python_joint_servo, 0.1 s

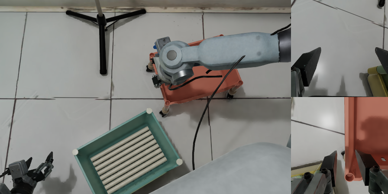R joints 0 41 -67 103 140 -17 61, 403 -173 193, 11 3 -99, -14 -99 -5, 30. L joints 98 -61 -48 -108 -29 35 27, 356 312 197, 64 -34 -69, -22 -94 26, 79. Camera 116 35 1197, 26 -13 -96, -44 -90 0
right.servo_j([0.000, 0.719, -1.163, 1.799, 2.442, -0.296, 1.070])
right.gripper.move(0.030)
left.servo_j([1.712, -1.065, -0.830, -1.877, -0.512, 0.616, 0.467])
left.gripper.move(0.079)

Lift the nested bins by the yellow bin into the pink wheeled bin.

right.servo_j([-0.052, 0.586, -1.167, 1.914, 2.373, -0.299, 0.901])
left.servo_j([1.735, -1.045, -0.834, -1.854, -0.583, 0.695, 0.522])
left.gripper.move(0.062)
